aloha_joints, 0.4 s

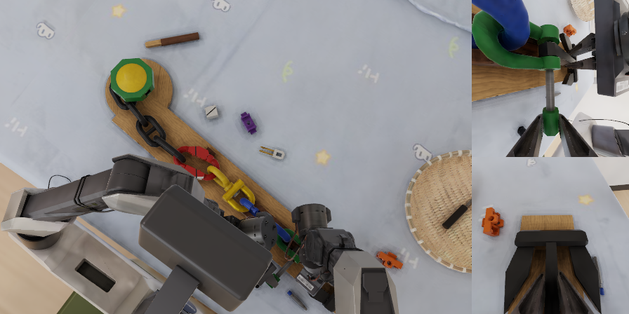R joints 36 112 -60 36 -26 134, 241 -219 47, -4 -32 -95, -100 9 1, 14. L joints -62 129 -63 -24 -14 -51, 165 -131 59, -11 -74 -67, -10 -66 75, 20. Camera 167 -38 1190, 15 11 -98, 58 -82 0
[-1.079, 2.251, -1.093, -0.410, -0.246, -0.893, 0.21, 0.625, 1.959, -1.045, 0.624, -0.452, 2.346, 0.15]

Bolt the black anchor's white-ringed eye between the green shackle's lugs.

[-1.060, 2.261, -1.121, -0.402, -0.259, -0.883, 0.00, 0.619, 1.956, -1.044, 0.616, -0.449, 2.339, 0.00]
